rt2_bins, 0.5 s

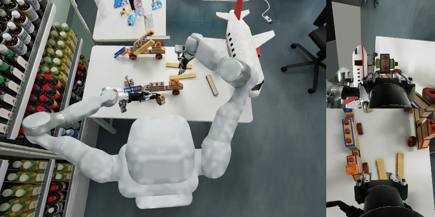R 597 -163 127, 3 20 -98, 99 -13 0, 48. L 413 -13 161, 13 -91 -39, -3 39 -92, 31. Camera -27 -25 1216, 32 -1 -95, -6 -100 -1

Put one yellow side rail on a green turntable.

0 138 100 110 103 131 149 119 128 128 128 128 128 128 255
